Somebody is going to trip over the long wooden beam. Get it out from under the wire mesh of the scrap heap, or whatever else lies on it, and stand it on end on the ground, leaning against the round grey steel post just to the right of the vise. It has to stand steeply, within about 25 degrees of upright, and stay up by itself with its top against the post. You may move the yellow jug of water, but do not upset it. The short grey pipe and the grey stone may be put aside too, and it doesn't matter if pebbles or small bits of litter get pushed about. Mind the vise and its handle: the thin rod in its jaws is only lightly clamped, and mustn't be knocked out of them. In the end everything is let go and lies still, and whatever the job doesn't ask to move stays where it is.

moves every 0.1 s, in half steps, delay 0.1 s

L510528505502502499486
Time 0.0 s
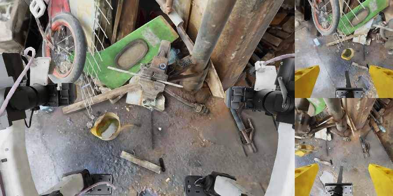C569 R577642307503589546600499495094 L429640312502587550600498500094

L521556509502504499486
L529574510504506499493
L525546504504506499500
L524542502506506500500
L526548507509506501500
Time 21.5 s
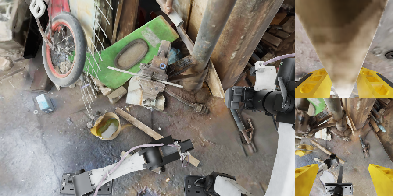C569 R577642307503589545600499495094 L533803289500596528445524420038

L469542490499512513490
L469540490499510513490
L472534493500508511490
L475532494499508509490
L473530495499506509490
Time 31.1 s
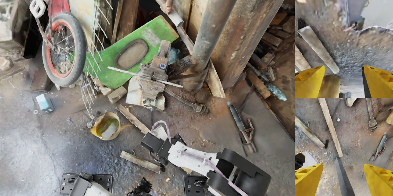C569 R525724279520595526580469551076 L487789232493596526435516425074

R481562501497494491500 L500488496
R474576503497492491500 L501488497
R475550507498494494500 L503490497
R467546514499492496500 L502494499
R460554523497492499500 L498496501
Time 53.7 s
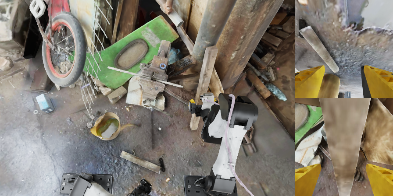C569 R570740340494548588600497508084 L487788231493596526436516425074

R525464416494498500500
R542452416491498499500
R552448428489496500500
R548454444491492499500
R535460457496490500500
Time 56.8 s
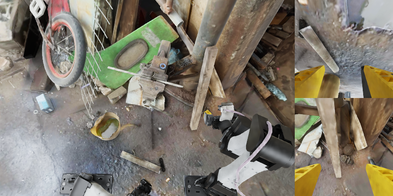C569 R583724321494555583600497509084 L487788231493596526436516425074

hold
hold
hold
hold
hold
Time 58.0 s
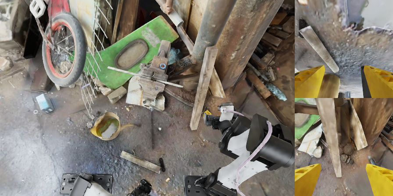C569 R583724321494555583600498509084 L487788231493596526436516425074

done
